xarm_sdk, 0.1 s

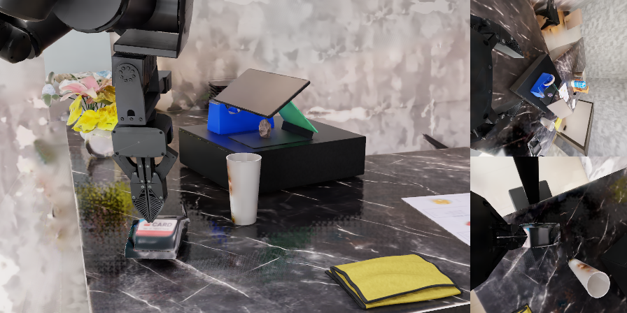R 274 -132 90, 6 19 -98, 95 -31 0, 0. L 374 534 274, 69 -43 -58, -51 -86 2, 103. Camera 225 -1017 416, 20 94 -26, 98 -21 -1
right.set_servo_cartesian([273.7, -132.5, 90.3, 179.9, -11.6, 71.7])
right.set_gripper_position(0)
left.set_servo_cartesian([373.6, 534.4, 274.1, 177.6, -54.4, -29.0])
left.set_gripper_position(850)

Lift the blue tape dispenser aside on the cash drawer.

right.set_servo_cartesian([270.9, -150.9, 131.6, 179.7, -14.1, 71.7])
right.set_gripper_position(144)
